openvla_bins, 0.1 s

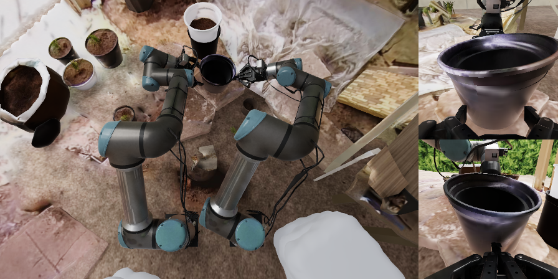R 126 -310 1228, -89 6 45, 6 -97 25, 0. L -29 -318 1230, 82 19 54, -6 97 -25, 88. Camera 1160, -1 -29 -96

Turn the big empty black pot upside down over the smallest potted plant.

128 128 128 128 128 128 1 128 128 128 128 128 127 255
